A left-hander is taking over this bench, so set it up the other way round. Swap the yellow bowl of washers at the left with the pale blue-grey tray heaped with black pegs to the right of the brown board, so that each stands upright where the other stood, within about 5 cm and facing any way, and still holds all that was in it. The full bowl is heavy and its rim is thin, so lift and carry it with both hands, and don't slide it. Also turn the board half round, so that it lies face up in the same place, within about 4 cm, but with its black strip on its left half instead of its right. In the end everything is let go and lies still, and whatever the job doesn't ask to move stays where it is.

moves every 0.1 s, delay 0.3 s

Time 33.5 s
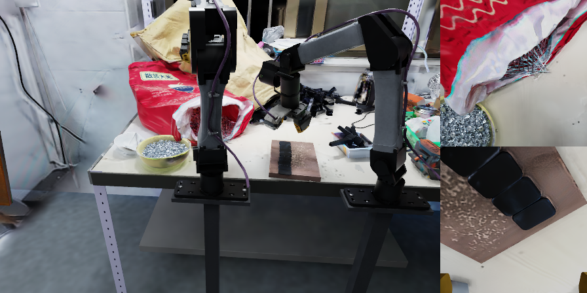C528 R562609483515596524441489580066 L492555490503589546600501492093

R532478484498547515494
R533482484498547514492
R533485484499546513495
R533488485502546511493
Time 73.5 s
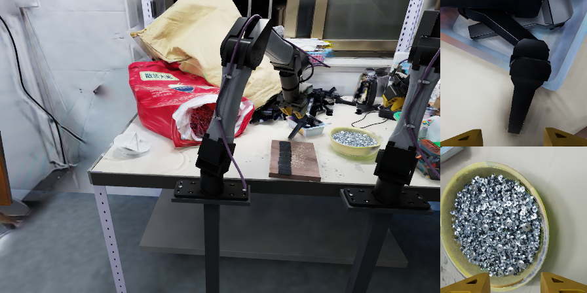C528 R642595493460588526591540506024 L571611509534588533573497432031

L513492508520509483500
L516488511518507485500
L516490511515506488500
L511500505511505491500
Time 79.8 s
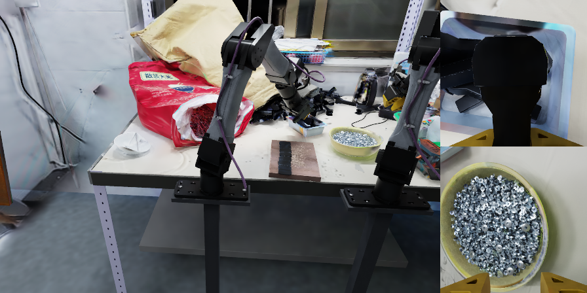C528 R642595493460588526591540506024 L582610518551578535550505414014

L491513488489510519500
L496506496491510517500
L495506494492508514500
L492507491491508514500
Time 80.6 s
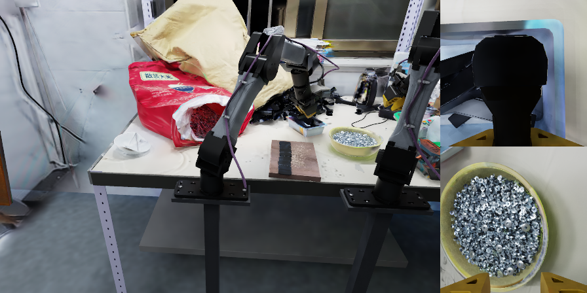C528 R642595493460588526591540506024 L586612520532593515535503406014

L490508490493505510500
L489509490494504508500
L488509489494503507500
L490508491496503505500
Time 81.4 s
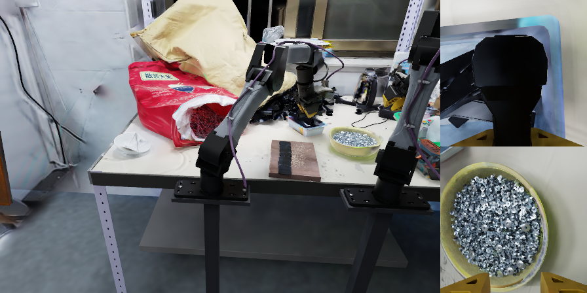C528 R642595493460588526591540506024 L587612519525596510529502404014

L497505498
L499503500
hold
L501498502
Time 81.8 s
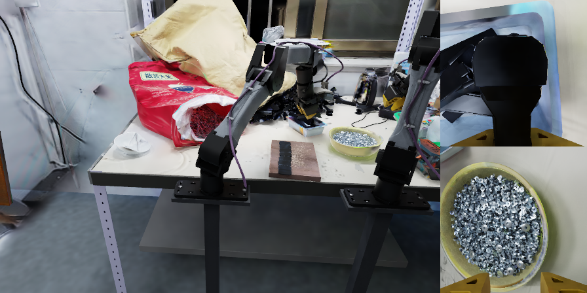C528 R642595493460588526591540506024 L585613518522597507528500404014

L501496503
L501496502
L501497502
L501497502
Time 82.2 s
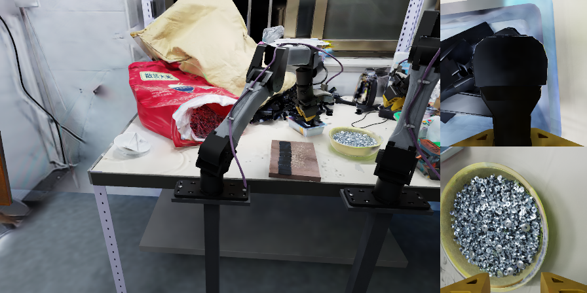C528 R642595493460588526591540506024 L585614517521598506527500404014

L501498502
L501498502
hold
hold
L501502501500501500500
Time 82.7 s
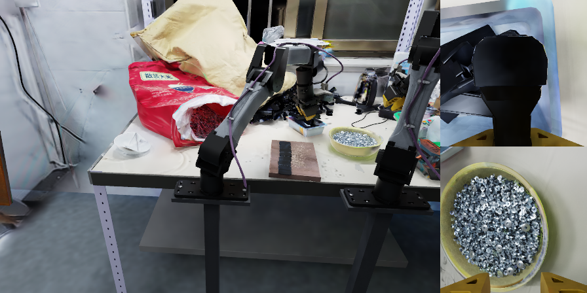C528 R642595493460588526591540506024 L585614518522597506527500404014

L502504500500502501500
L502509500499503502500
L501514499498504504500
L499517497498504505500
L498517495498504505500
L498515494498503504500
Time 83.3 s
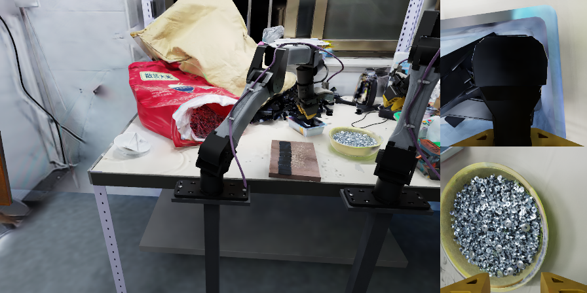C528 R642595493460588526591540506024 L586614519523597507526501404014

L499515494498503504500
L499516494498503504500
L499516494498502503500
L499512494498502503500
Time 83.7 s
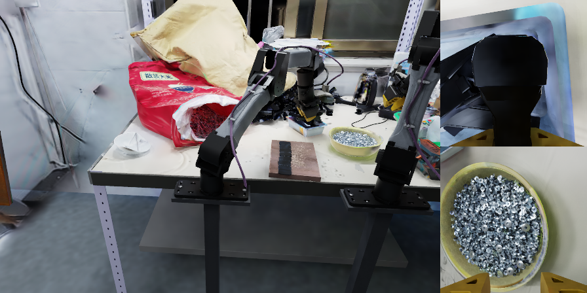C528 R642595493460588526591540506024 L586616520521598507525501403014

L499511494498502503500
L499511494498502503500
L500510495499502502500
L500510495499502502500
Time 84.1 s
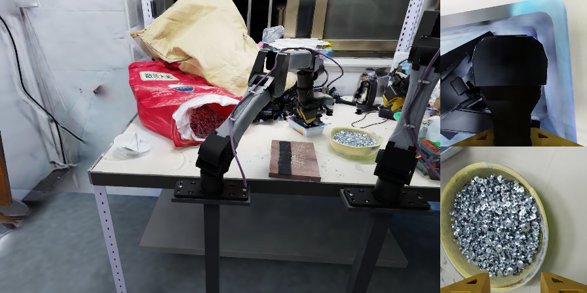C528 R642595493460588526591540506024 L586618519520598506524501403014

L499510495
L499506497
L500502500
L500502500
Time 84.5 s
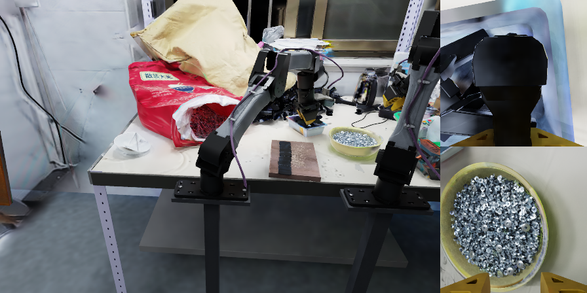C528 R642595493460588526591540506024 L586620518518598504523500403014

L499502500
L499501499499499501514
L499500499
L499498499
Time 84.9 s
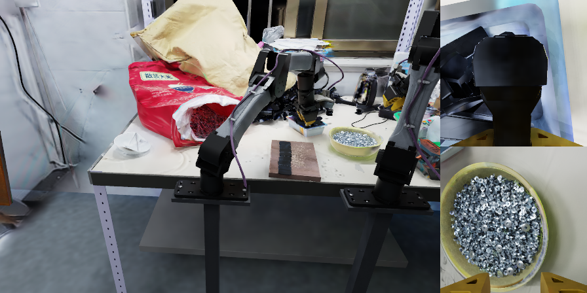C528 R642595493460588526591540506024 L586620518519598504522500402014

L501496500500499500493
L501492500
L501490500
L500487500500499498500
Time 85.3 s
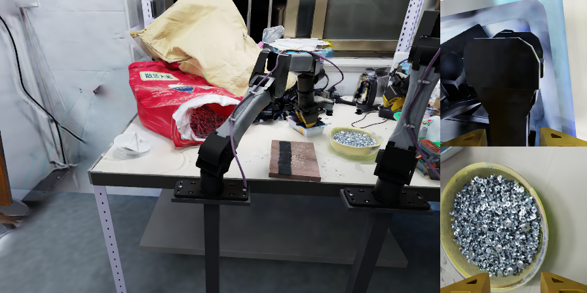C528 R642595493460588526591540506024 L586621518518598504522500402024

L500484500501499497500
L499476500501499494500
L498468500502498491500
L499454503503493487500
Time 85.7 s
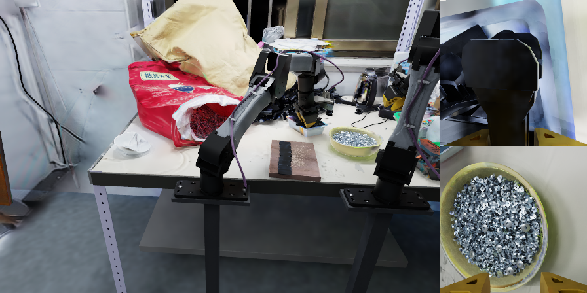C528 R642595493460588526591540506024 L586621518517598504522500402020

L501443504503488483500
L502443509502479481505
L501446513501470481505
L500453514499463481500
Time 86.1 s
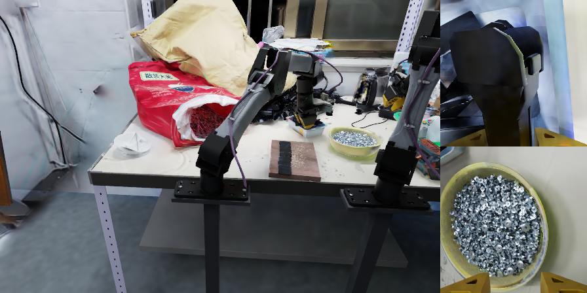C528 R642595493460588526591540506024 L584620515518598502524498403020

L499458513497459481500
L499459513496457481500
L500456515497456481500
L501454516498455481500
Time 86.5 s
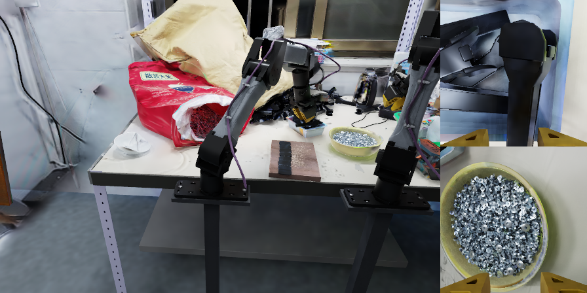C528 R642595493460588526591540506024 L582615515525597507550493414024

L500454515498455481500
L498455516498455481500
L496456517498454482500
L494456519499454483500
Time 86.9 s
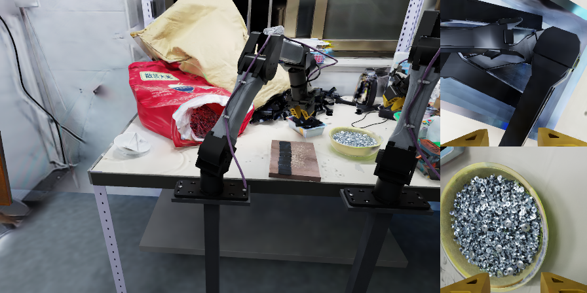C528 R642595493460588526591540506024 L581611516529595512579484440024

L493456519499453483500
L492456519499453484505
L491456519499453484505
L491457519500456485500
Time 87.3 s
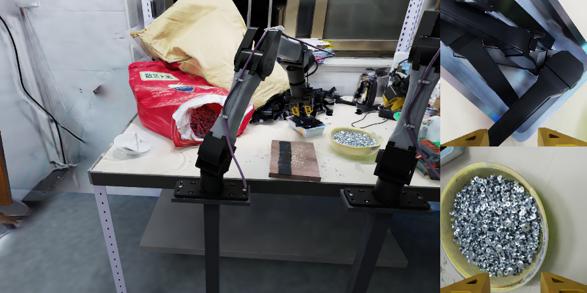C528 R642595493460588526591540506024 L581608517532593518593473477024

L491459517501460486500
L492462516502468488500
L493463514503475490500
L494465513505483492500
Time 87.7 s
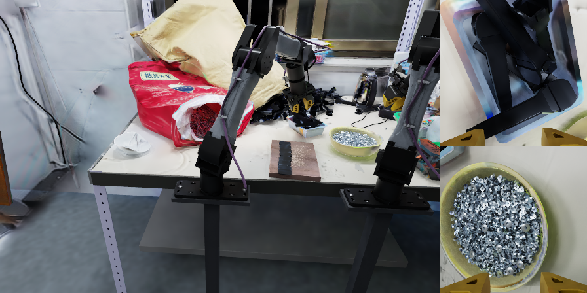C528 R642595493460588526591540506024 L580605520530592525593466516029

L495465512506488493500
L496465511507492493500
L497465510507494494500
L497465510507495494500
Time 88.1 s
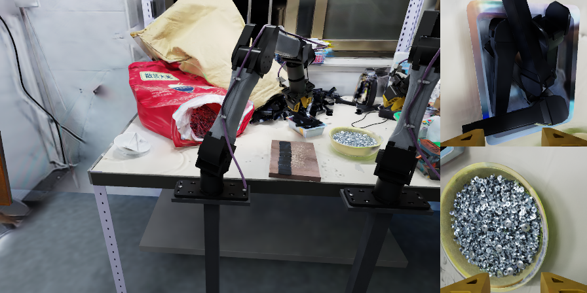C528 R642595493460588526591540506024 L579604521528592528588464532029

L497465510507495494500
L497468510507496495500
L498477509505497496500
L499488507503498498500
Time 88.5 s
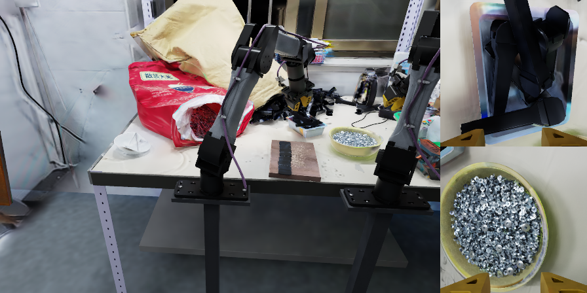C528 R642595493460588526591540506024 L579601521529591530586462534029

L501497505
L502500502
L502501501
L501503500
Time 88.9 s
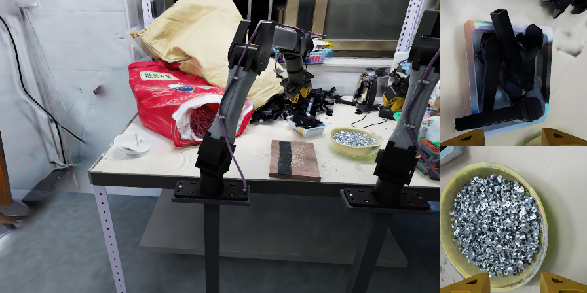C528 R642595493460588526591540506024 L578595523531589535584458535029

L501504500
L501504500
L501504500
L501504499
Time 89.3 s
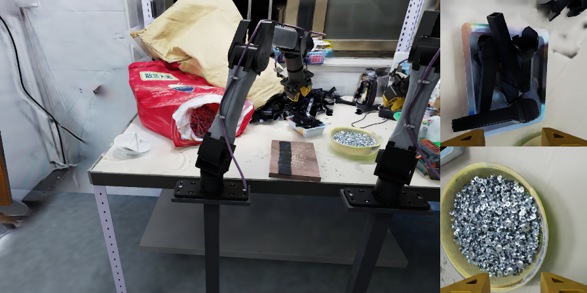C528 R642595493460588526591540506024 L578594524531588536583457535029

L501505499
L500505499
L500505499
L500505499
L500505499
L501504499
L500504499
L500504499
L500509500
L499513500
L497525500
L494536500
L493544501
L494542504
L496532506
L498528506
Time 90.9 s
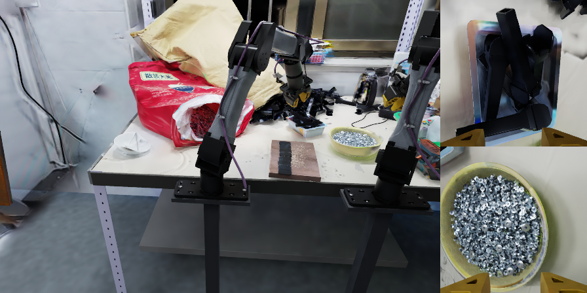C528 R642595493460588526591540506024 L577603523530589534584459536029

L500523505
L500523503
L499521502
L498519501
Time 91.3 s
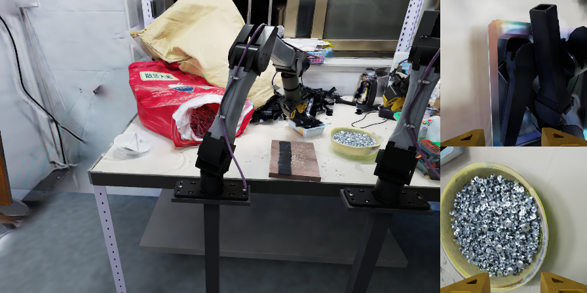C528 R642595493460588526591540506024 L576612524530589535583458536029

L498517500
L498516499
L498516498
L498515498
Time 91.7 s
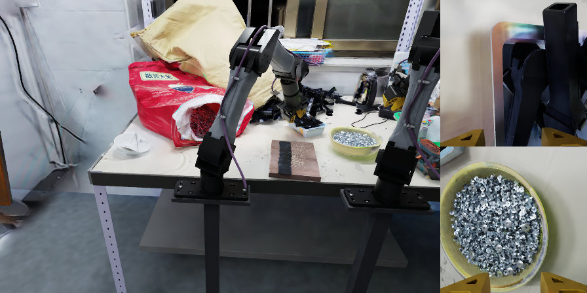C528 R642595493460588526591540506024 L577617524531588536583457535029

L497514498
L498514497
L497513497
L497511496
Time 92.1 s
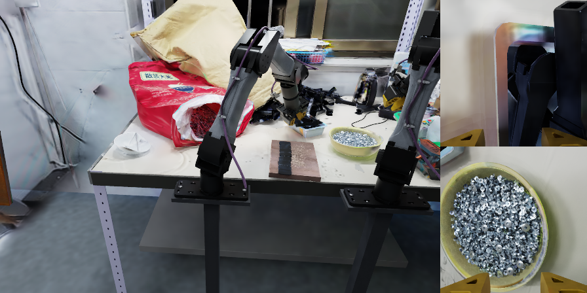C528 R642595493460588526591540506024 L577620525531588536583456535029

L497509496
L497508496
L497508496
L497508496
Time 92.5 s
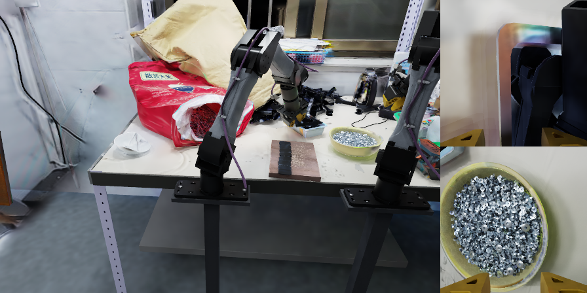C528 R642595493460588526591540506024 L577621525531588536583456535029

L497507496
L498505498
L499502499
hold
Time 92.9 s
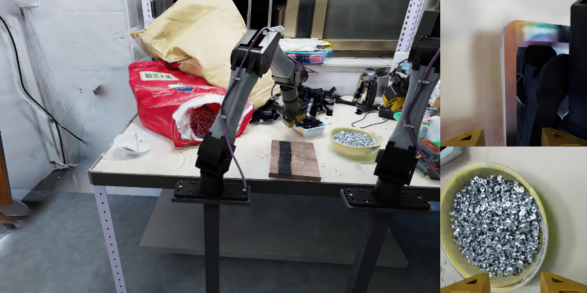C528 R642595493460588526591540506024 L577622524531588536583457536029

hold
hold
L501499501500500499495
L502499501500500499495
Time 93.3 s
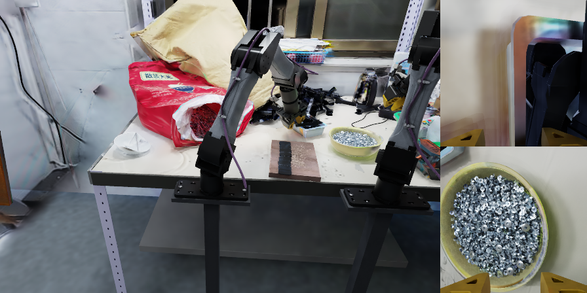C528 R642595493460588526591540506024 L576623524530589535584458535029

L503500502500500500490
L504499502500500500490
L503499503500500499490
L504495503501500499492
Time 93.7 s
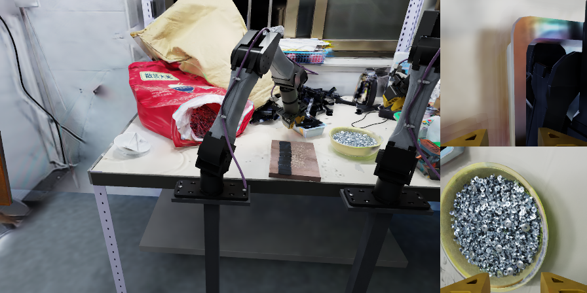C528 R642595493460588526591540506024 L576623524530589535584458535021

L504494503501500499495
L503495503
L503495502
L503495502
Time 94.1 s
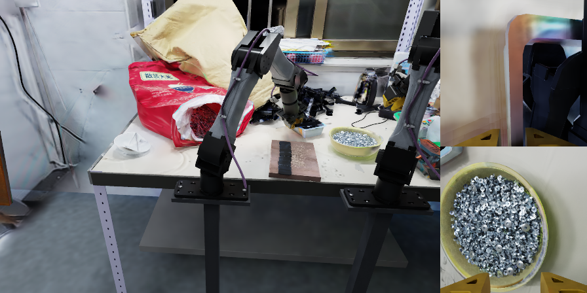C528 R642595493460588526591540506024 L576624524530589535584458535008

L503495502
L502496501
L501497500
L501498500
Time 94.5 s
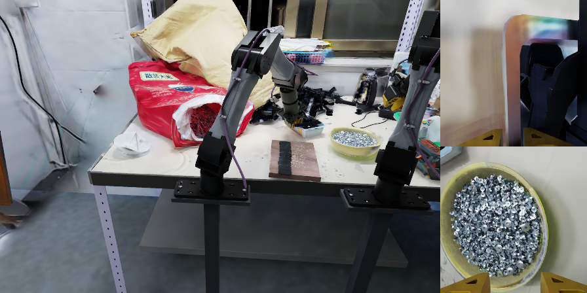C528 R642595493460588526591540506024 L577624524530589535584458535008

L501498500
L501498500
L501495500500500500495
L501492500500500500495
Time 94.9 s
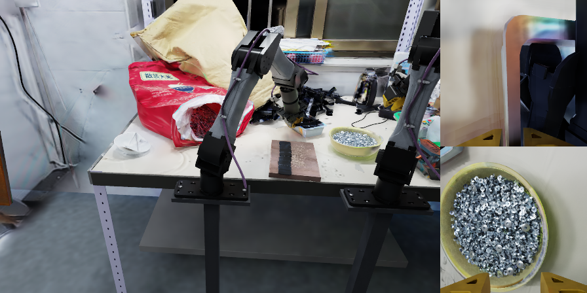C528 R642595493460588526591540506024 L577623524530589535584458535008

L502484500501500499495
L501478499501500499495
L500472499501500499495
L501465499501500499505
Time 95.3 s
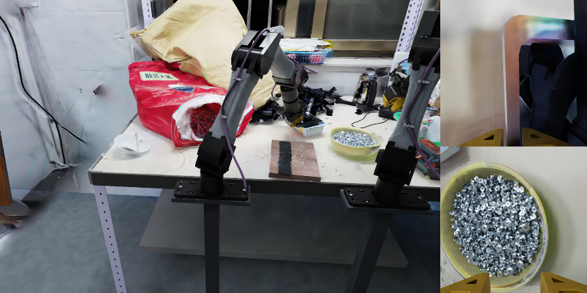C528 R642595493460588526591540506024 L577622525530589535584458535006

L501465500
L500467499
L499473498
L499476498502500498500
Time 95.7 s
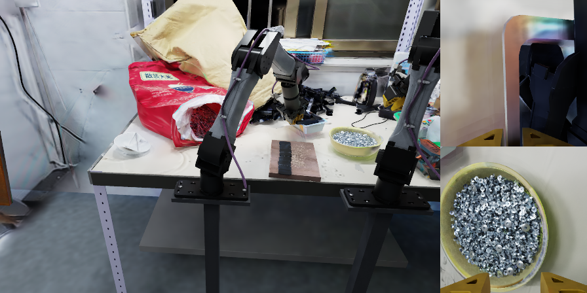C528 R642595493460588526591540506024 L577619525529590533584459536006

L501475500503500497500
L502474501504500497500
L502475502505500497500
L502475502505500497500
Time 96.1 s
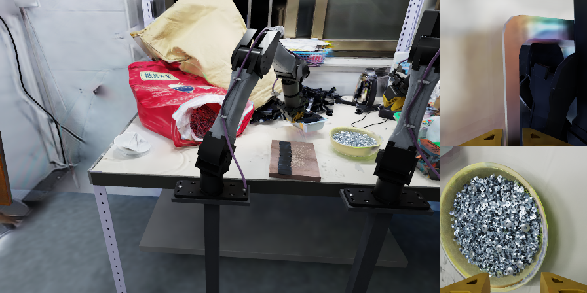C528 R642595493460588526591540506024 L577618524528591532585461536007

L502477501504500497500
L502484501503500498500
L501494500
hold
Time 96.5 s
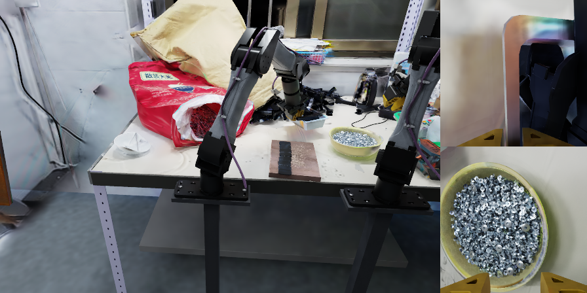C528 R642595493460588526591540506024 L577614524530589534584459535007

L499504499
L500504499
L499504499
L500504500
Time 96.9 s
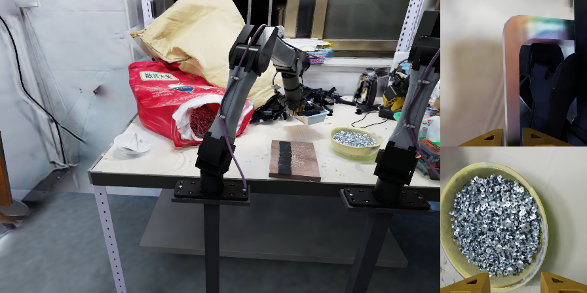C528 R642595493460588526591540506024 L577611525531588535583457535006

L499503500
L500503499
L500503499
L500503499
L499503500
L499503500
L500503500
L500503499
L500503500
L500503500
L500503500
L497503497
L493503495
L486503488499502500500
L480501483500504500500
L473491480503505498500
L470481482506507496500
L478478489507506495500
L479480489507507495500
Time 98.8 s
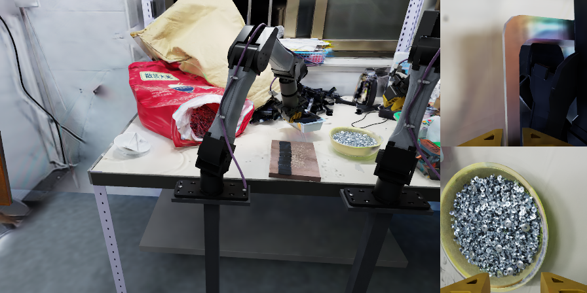C528 R642595493460588526591540506024 L571617517526592529586464536006

L478486484506509495500
L474490479504509496500
L472489478504509496500
L473488480505510496500
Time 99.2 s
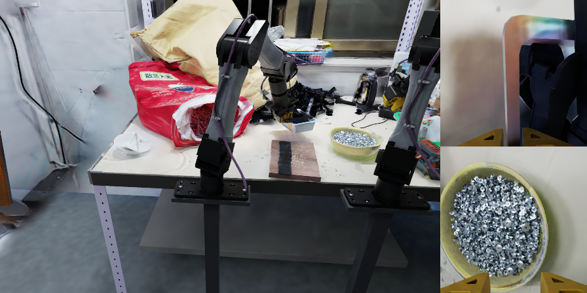C528 R642595493460588526591540506024 L561614511529591530587462532006

L475489479505510496500
L473490478505510496500
L472491477504510496500
L473492477504510497500
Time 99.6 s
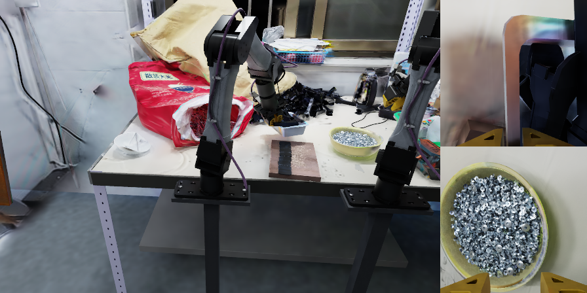C528 R642595493460588526591540506024 L550613503531591528588461527006

L472493477504510497500
L471496473502511498500
L471498473501510498500
L469499471500511498500
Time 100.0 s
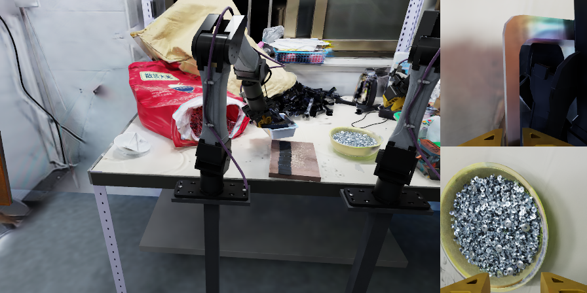C528 R642595493460588526591540506024 L540611496534589529589459521006

L468499469500511498500
L469500470500511499500
L470500469499512499500
L469501469499512498500
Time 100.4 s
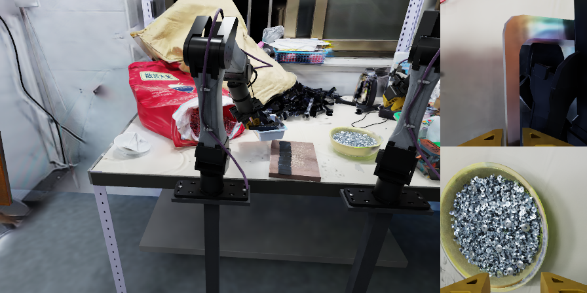C528 R642595493460588526591540506024 L529611490535589529590459517006

L470502468498512498500
L470502467498512498500
L472502466498513498500
L474502467498513497500
